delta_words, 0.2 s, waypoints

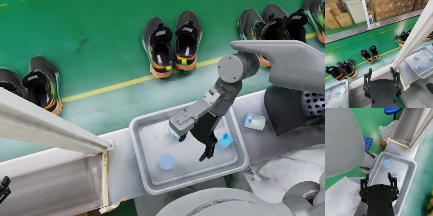R 84 728 57, -32 73 -61, -67 28 69, 70. L -380 602 -29, 6 58 81, 99 3 -10, 70. Camera 942, 0 98 22, 100 0 0

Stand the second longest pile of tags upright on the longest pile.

R right 11 down 14 away 10 tipaway 1 cw 2 tipright 4 open 1
